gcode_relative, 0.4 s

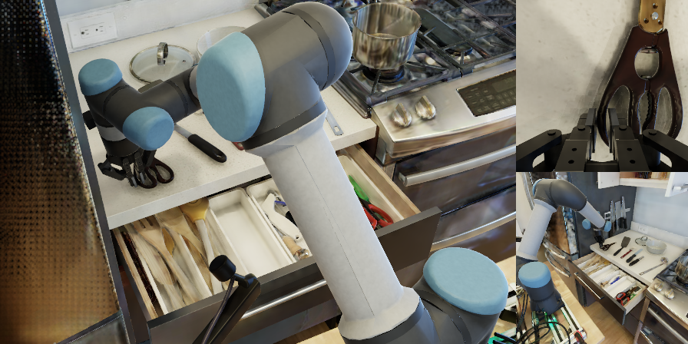R 630 303 28, 8 -13 -99, 11 -98 14, 10. Camera -374 508 982, 65 -32 -69, -44 -90 0

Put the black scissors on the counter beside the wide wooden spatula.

G91 G1 X-0.6 Y-0.2 Z0.8 A0.0 B0.0 C0.0 S23.6
